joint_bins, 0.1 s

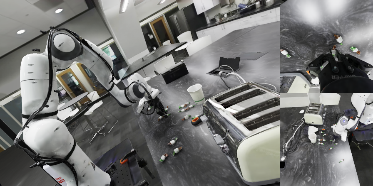R joints 36 31 -10 -132 -21 168 74, 489 232 28, 17 -8 -98, 45 89 0, 22. Camera 309 -533 512, 13 94 -31, 84 -27 -47

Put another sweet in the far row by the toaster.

121 123 128 121 127 131 117 0
